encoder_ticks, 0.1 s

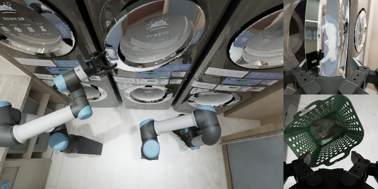R joints -257 -25 116 -180 -90 -6, 238 -764 527, 0 0 -100, -95 -32 0, 85. L joints -239 -101 105 -184 -85 0, 414 -70 1479, 58 -81 0, -81 -58 0, 85. Camera -64 -263 2198, 37 3 -93, 8 -100 0
-877,1765,3363,-5,1026,1982,85,-675,893,3246,-43,1082,2049,85

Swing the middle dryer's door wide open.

-877,1765,3363,-5,1026,1982,85,-730,871,3265,-40,1143,2049,85
